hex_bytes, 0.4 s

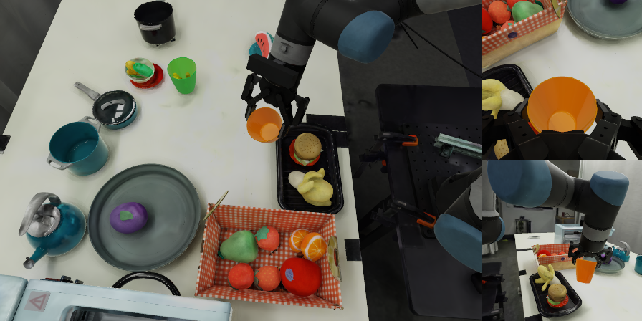R 61 610 402, -23 88 -42, -83 5 56, 74. Camera 750, 1 89 46, 100 -1 0

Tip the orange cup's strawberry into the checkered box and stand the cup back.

44E98A5AD4E0B6EADB992
